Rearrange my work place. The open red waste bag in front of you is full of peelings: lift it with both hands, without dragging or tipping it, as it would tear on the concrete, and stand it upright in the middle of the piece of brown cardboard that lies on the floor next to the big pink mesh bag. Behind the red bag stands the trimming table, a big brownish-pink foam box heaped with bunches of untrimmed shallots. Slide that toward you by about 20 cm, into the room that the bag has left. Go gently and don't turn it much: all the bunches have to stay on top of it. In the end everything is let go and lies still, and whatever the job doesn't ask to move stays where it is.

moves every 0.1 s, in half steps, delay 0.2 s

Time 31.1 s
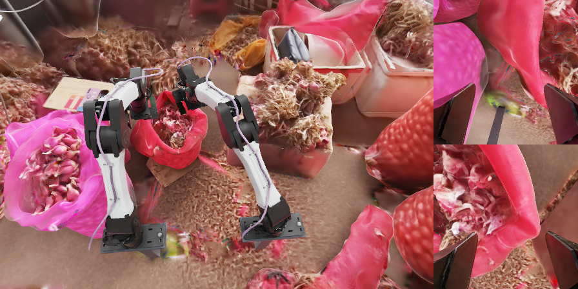C558 R472712431478583552590497543087 L418711409476594524594517529086

R502512500 L500510500
R502512500 L500510498
R502512500 L500510498
R502512500 L500510498
R500510500 L500510498
R500510500 L499508496
R500510500 L499508496
R500510500 L499508496
R498506500 L499508496
R498504501 L501508496
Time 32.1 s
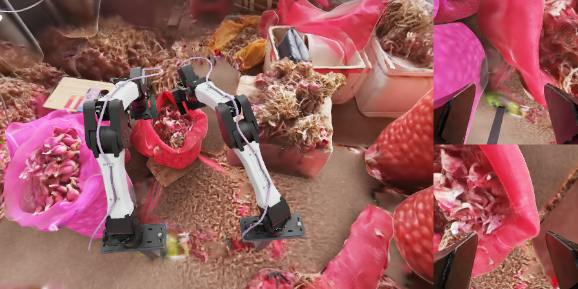C558 R473713431478583551590497543087 L418711409476594524594517529086

R500504502 L501506496
R500504502 L499504498
R500504500
R499504498
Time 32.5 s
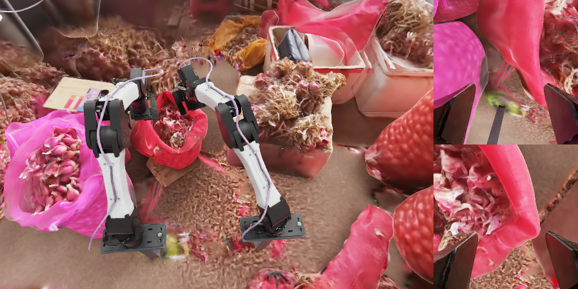C558 R472713431478583552590497543087 L418712408476594523594517529086

R498504500
R500504500
R500504500
R500504500
R500504500
R509492490 L506490500501500496500
R519478482 L515480498
R543450461 L531462500507502489500
R561404447505500505500 L548444500510502484500
R589358434515504516500 L569440505516504479500
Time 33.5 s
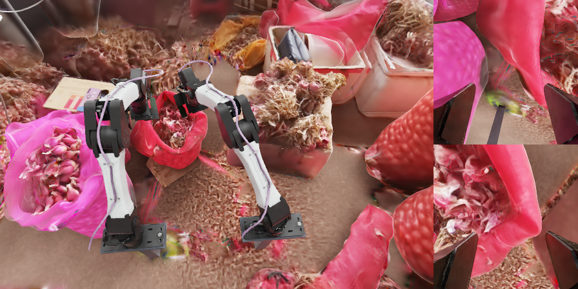C558 R475719426481586547590496543087 L418712408476594523594517529086

R607336428522510526500 L584430511519504474500
R620350417523512531500 L592434519524504471500
R620376411523512533500 L595442524527504468500
R618396402521512532500 L595452524527502468500
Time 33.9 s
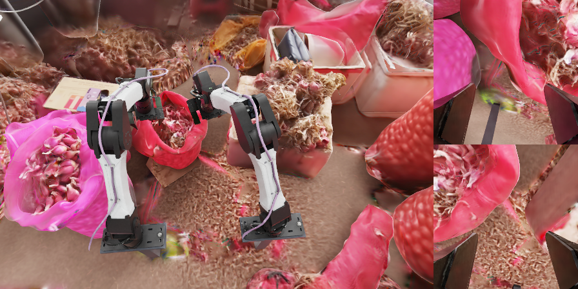C558 R495704410481585549593500537087 L428710408483595525596510527086

R615404395519510532500 L596452535529502466500
R615404395519508532488 L598448545534502465485
R615404395519508532488 L599444550536504464485
R630424409516508533492 L599442550536504464491
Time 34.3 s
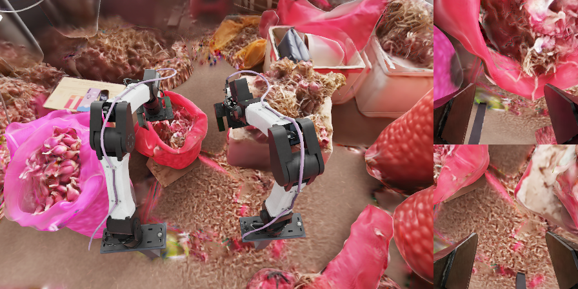C558 R521690391476577559596512524079 L441711408495595530597497525076

R643446416510508535500 L600438552536504464500
R652470435505506538500 L602438553536504464500
R647482448506502543500 L603436551536504462500
R638480461511498546500 L603436551536504462500
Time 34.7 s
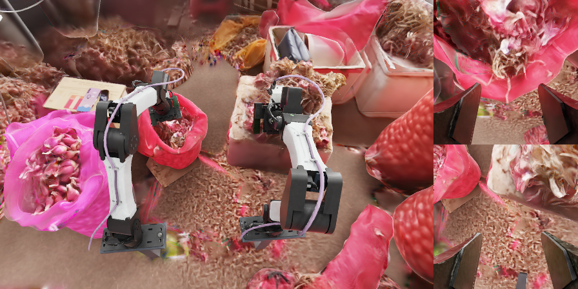C558 R549682383477569568597524509075 L452712410505593536596486523072

R636468477517496546500 L603432551536504462500
R638454485524498543500 L604428553539504460500
R637450489526500544500 L604428553539504460500
R637452487524504545500 L605430551537506460500
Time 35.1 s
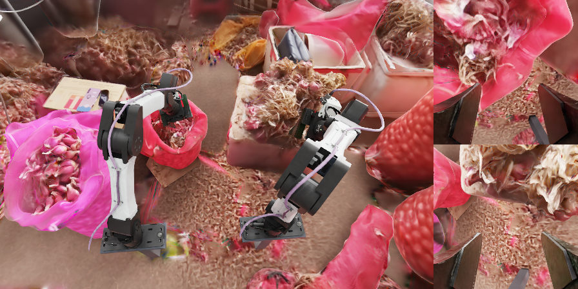C558 R581684378473563572590543497075 L464713413517589543594473520072

R637454487523508547500 L606428554537506460500
R631462502522512551500 L606430554537506460500
R625470519522514553500 L605438549535506461500
R585498573520514552500 L604446545533508461500
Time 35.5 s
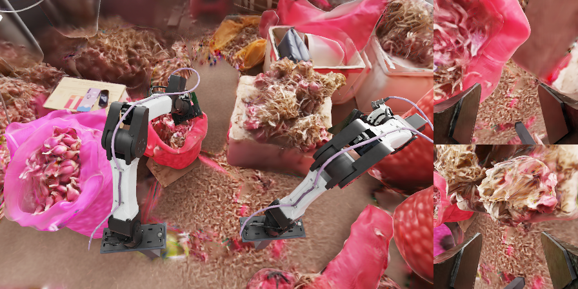C558 R618683379471551581581559492075 L478710417529580553590458514072

R551522616516514550500 L604456545531508460500
R529538648514516549500 L602472544528508462500
R538540675516516541500 L600482544526508461500
R547548673518518534500 L595488547526510461500
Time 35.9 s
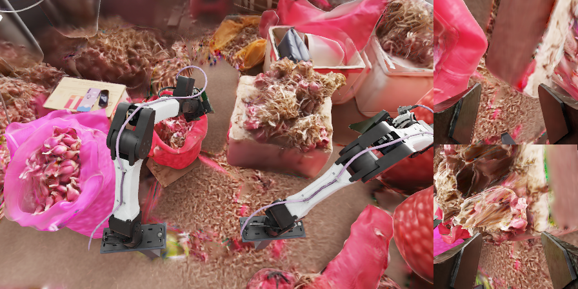C558 R629693391469543585567573488075 L489709420538571559585448508072

R552554662517520529500 L590486554529510460500
R533564624515514522500 L586484559531510460500
R517574595513510514500 L587476565535510459500
R504568565511506507500 L586462567536510462500
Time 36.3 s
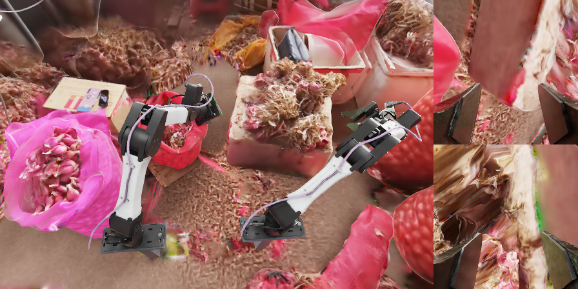C558 R634710416471535589555582486075 L498719423546565560579439505072

R504558550510504502500 L584454567536510462500
R505532538509502498500 L574444560534510465500
R506514533509502496500 L563440551531510469500
R506492524507500496500 L548434539527508474500
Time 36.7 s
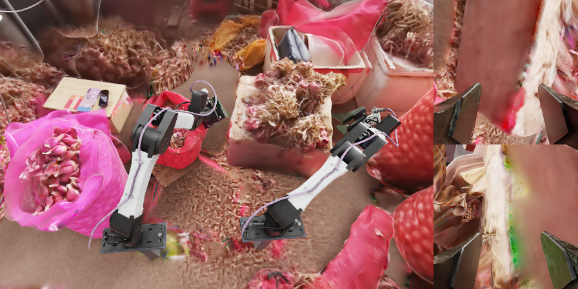C558 R633726424472532590550585485075 L507726429554555564572430499072

R506482518507500496500 L540430531524508479500
R505480514505498497500 L536430528521508481500
R503482511 L535434525521508483500
R501482511 L533436523520508485500
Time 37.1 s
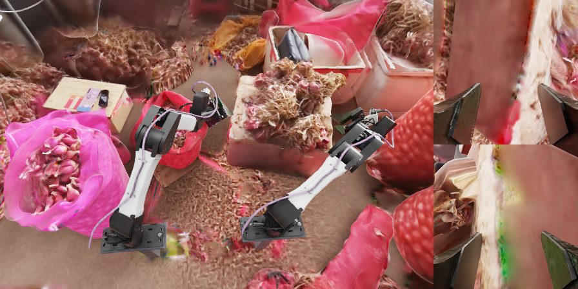C558 R633727425473531591552585486075 L508726430555552565570428498072

R498486508 L531438522518508484500
R495492505 L528446519516508485500
R493496502 L519460513513504491500
R494498500 L509478506507502496500
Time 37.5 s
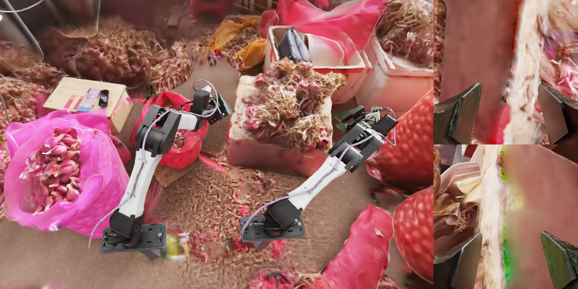C558 R634725427473530591553584488075 L512720433560544567565425491072

R495500497 L502494500
R495502497
R497500497
R497500497
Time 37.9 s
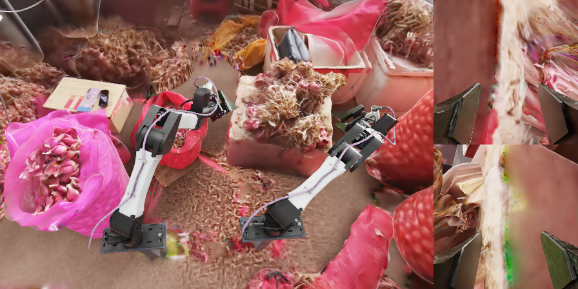C558 R634725427473530591553584488075 L513718434561542567564424489072

hold
hold
hold
hold
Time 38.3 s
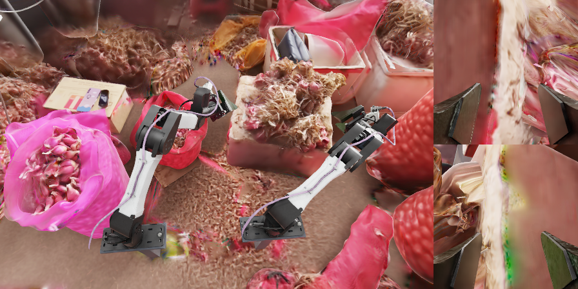C558 R633725427472530591552584488075 L513718434561542567564424489072

R489502501 L506514500
R478504505 L515528500
R466508506 L523542500
R460502511 L529554501
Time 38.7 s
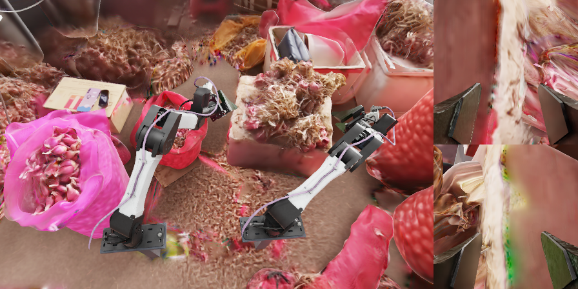C558 R632726426472531591551585487075 L513718433561542567564424488072

R471480517506502491500 L527542501
R475474518505502487500 L524522504
R472476520505500489500 L521500507502496499500
R468476521502498492500 L523492506505500497500
